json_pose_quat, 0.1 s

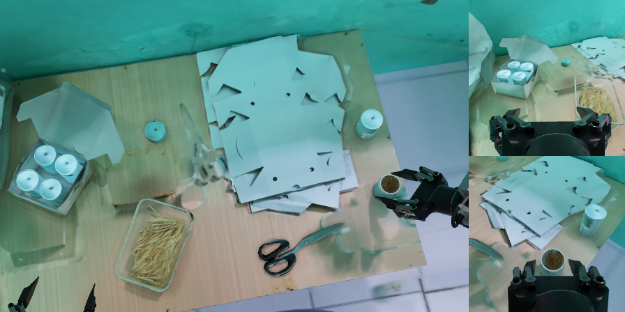R 414 -266 43, 46 46 -76, 71 -70 0, 58. L 303 344 125, 79 -20 -57, -25 -97 -2, 97. Camera 170 70 1128, 30 -4 -95, -14 -99 0
{"right": {"position": [0.414, -0.266, 0.043], "rotation": [0.131, -0.866, -0.363, -0.318], "gripper": 0.058}, "left": {"position": [0.303, 0.344, 0.125], "rotation": [0.052, 0.879, -0.118, 0.459], "gripper": 0.097}}

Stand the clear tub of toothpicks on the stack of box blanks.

{"right": {"position": [0.413, -0.267, 0.044], "rotation": [0.130, -0.866, -0.363, -0.318], "gripper": 0.060}, "left": {"gripper": 0.096}}
